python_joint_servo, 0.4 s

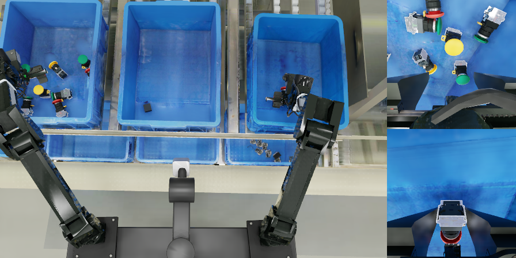R joints -20 145 87 -5 -4 -8, 500 -388 -247, 43 -5 -90, 13 99 1, 39. L joints 32 156 128 -37 6 10, 528 566 -134, 44 15 -88, -36 93 -2, 73. Camera -7 -29 851, 33 0 -94, 0 -100 0
right.servo_j([-0.343, 2.524, 1.516, -0.088, -0.068, -0.143])
right.gripper.move(0.039)
left.servo_j([0.553, 2.723, 2.240, -0.641, 0.100, 0.174])
left.gripper.move(0.073)

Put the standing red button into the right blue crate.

right.servo_j([-0.346, 2.558, 1.537, -0.063, -0.060, -0.158])
right.gripper.move(0.000)
left.servo_j([0.557, 2.771, 2.281, -0.634, 0.084, 0.182])
left.gripper.move(0.074)
